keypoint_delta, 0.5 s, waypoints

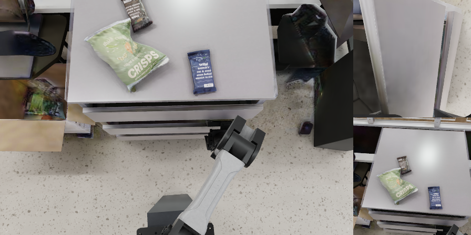R 129 1137 218, -6 80 60, 1 60 -80, 74. Camera 742, 0 97 23, 100 0 0

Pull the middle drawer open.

R503496396509542468510509448
